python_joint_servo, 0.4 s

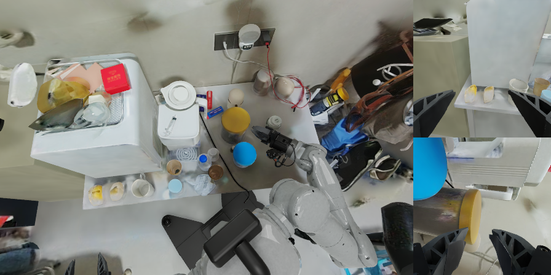R joints -150 -76 140 -130 -52 -43 1, 280 -362 196, 93 29 -20, 17 14 98, 36. L joints 125 -77 -163 -123 -27 29 -77, 252 407 258, 89 -37 -25, -38 -92 -1, 79. Camera 124 19 1033, 28 -21 -94, -61 -79 0
right.servo_j([-2.619, -1.334, 2.449, -2.264, -0.910, -0.756, 0.015])
right.gripper.move(0.036)
left.servo_j([2.177, -1.348, -2.848, -2.154, -0.469, 0.502, -1.347])
left.gripper.move(0.079)

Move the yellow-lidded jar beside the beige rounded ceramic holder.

right.servo_j([-2.603, -1.388, 2.340, -2.174, -1.069, -0.716, -0.154])
right.gripper.move(0.044)
